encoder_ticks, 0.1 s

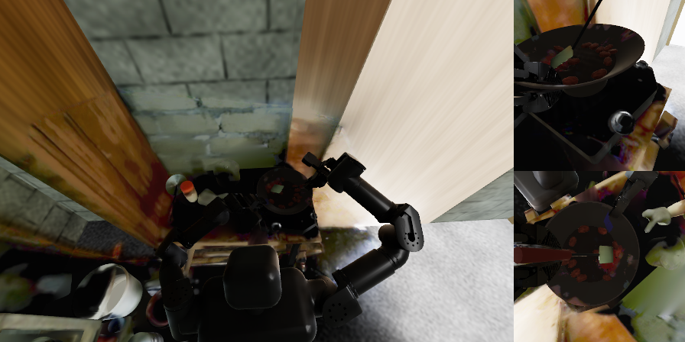R joints -131 -66 102 -106 -61 77 52, 480 -300 339, 29 31 -91, 79 -62 4, 17. L joints -57 29 -57 -108 -31 3 -65, 488 -82 194, 35 -62 -70, -34 62 -71, 6. Camera -65 -17 1179, 62 -4 -78, -10 -99 -3
558,1301,3207,838,1352,2920,2639,17,1400,2382,1396,817,1700,2079,1313,6

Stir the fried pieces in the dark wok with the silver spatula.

524,1311,3271,869,1362,2881,2658,0,1400,2382,1396,817,1700,2079,1313,0
